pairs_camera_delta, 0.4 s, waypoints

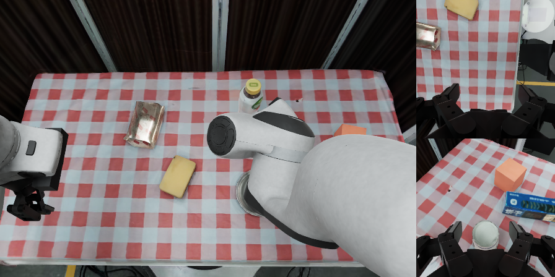R 205 -5 803, 56 0 83, 51 79 -35, 68. L -295 89 590, 1 40 91, 0 91 -40, 85. Camera 886, -1 -39 -92

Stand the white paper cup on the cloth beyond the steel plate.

R: position x=+0 y=-1 z=-3 rotation rx=-0.3 ry=+0.2 rz=-0.1 grip=-1
